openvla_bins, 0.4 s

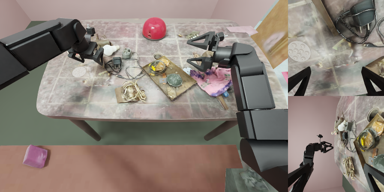R 183 -174 508, -88 -24 41, 28 45 85, 97. L -237 -156 583, 7 41 91, 97 17 -15, 91. Base. Camera 531, 0 -49 -87

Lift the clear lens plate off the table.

113 116 135 105 112 134 250 80 122 133 122 110 111 236 128 128 128
